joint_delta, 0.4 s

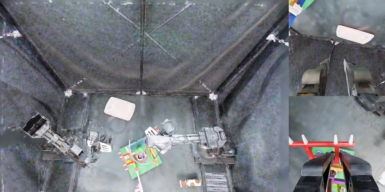R joints 7 13 -22 -11 118 144, -1 -113 264, 20 -33 -92, -79 -62 6, 8. L joints -32 -17 38 57 85 -131, 34 185 232, 76 -36 -55, 23 93 -28, 30. Camera -197 -1 1249, 44 -2 -90, 2 -100 3

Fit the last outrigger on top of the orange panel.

R517520467530496605492 L500500500500500500501
